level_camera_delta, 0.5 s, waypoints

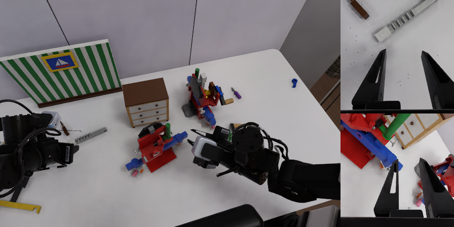R 60 533 257, -68 41 61, 37 -53 76, 24. L -292 593 252, 11 84 54, 99 -5 -12, 42. Camera 663, 0 85 52, 100 0 0

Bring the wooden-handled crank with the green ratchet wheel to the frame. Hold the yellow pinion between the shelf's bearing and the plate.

R536520514513463446501 L390517550489432502501
